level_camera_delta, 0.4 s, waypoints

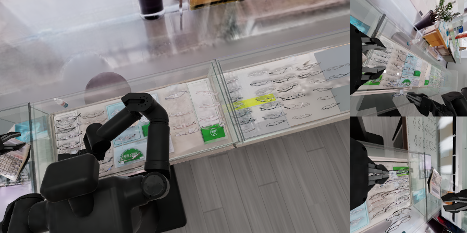R -497 1076 39, -62 78 -7, -15 -3 99, 6. L -773 1008 136, 59 70 40, 56 0 -83, 49. Camera 1155, -1 97 24, 100 1 0

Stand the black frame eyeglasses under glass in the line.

R484536494499500499494 L500500500500500500501
